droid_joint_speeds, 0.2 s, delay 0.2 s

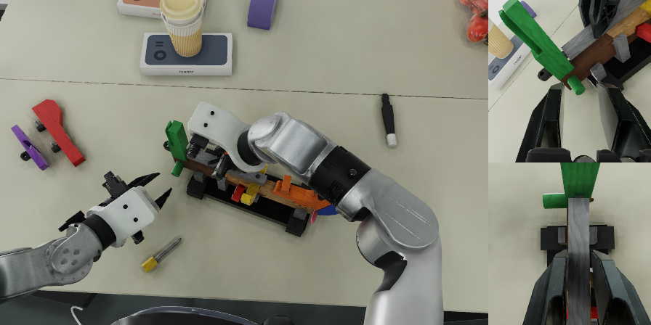R joints -86 -24 68 25 58 52 29, 328 69 86, 11 59 -80, 97 -24 -4, 15. L joints -25 97 -63 -38 -40 -8 24, 267 137 105, 80 -46 -39, -60 -65 -46, 24. Camera 62 -18 683, 41 6 -91, 14 -99 0

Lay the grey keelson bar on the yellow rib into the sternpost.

[0.01, -0.03, -0.03, -0.01, 0.06, 0.07, -0.01, 1.00, 0.00, 0.00, 0.00, 0.00, 0.00, 0.00, 0.00, 0.71]
